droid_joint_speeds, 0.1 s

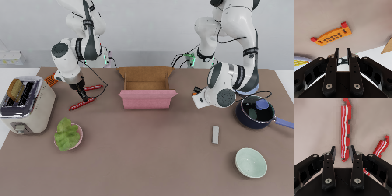R joints -18 -7 20 -143 6 135 57, 451 -370 53, -1 3 -100, -84 -54 -1, 36. L joints -12 19 -5 -103 -4 82 8, 427 287 86, -65 6 -76, -29 -94 18, 22. Camera 1052 -32 900, -58 1 -81, 0 100 2

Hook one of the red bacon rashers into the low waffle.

[0.02, 0.02, -0.02, 0.04, -0.03, -0.05, -0.02, 0.59, 0.01, 0.40, 0.09, 0.41, -0.23, -0.36, -0.53, 0.76]
